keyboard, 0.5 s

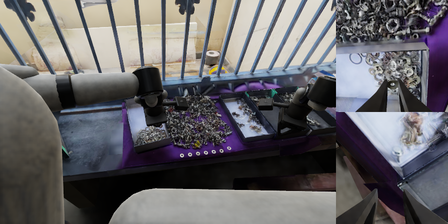R 410 475 365, 0 100 1, 47 -1 88, 32. L -36 465 387, 7 98 17, 20 15 -97, 13. Base. Camera 549, 0 72 69, 100 -1 0

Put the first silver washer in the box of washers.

R> x1 L> a48 f1 w54 i4 q6 l2 x5
